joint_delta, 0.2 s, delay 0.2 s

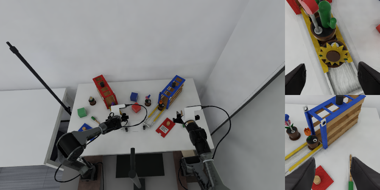R joints 6 43 -33 1 28 -1, 253 -270 226, 82 7 -56, 9 -100 0, 45. L joints -46 91 -50 44 39 -88, 306 130 91, 54 10 -84, 16 -99 -1, 66. Camera -150 -37 1032, 56 -1 -83, -4 -100 -2

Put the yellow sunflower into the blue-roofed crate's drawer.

R500500500500500500499 L546575506586409427499
